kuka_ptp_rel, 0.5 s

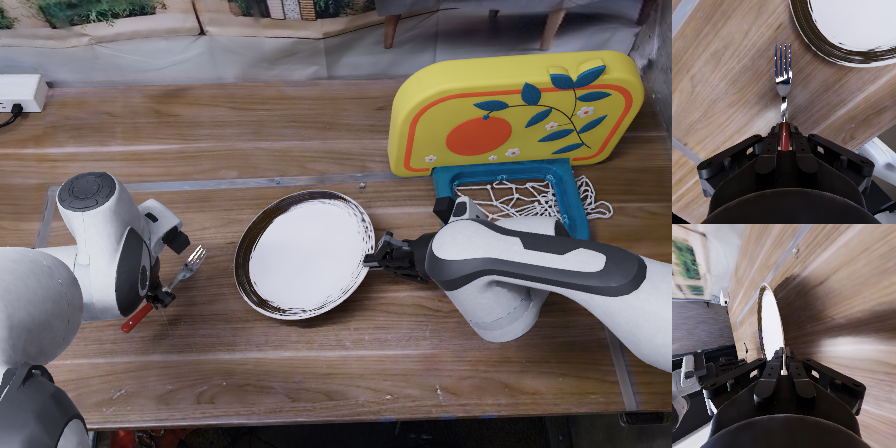R joints -71 50 70 -141 16 171 -54, 535 -121 108, 27 71 -65, -23 -61 -76, 4. L joints -17 13 16 -137 -6 150 0, 498 250 83, -1 1 -100, -66 -75 0, 13. Camera 86 -37 1042, 49 -2 -87, -4 -100 0

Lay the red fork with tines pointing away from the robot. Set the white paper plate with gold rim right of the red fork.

R: PTP_REL {A1 10.44, A2 0.94, A3 -2.03, A4 3.76, A5 -1.01, A6 -0.25, A7 1.73}
R: GRIP(0.0)
L: PTP_REL {A1 2.43, A2 5.10, A3 3.92, A4 5.36, A5 -5.36, A6 -0.86, A7 -9.75}
L: GRIP(0.0)
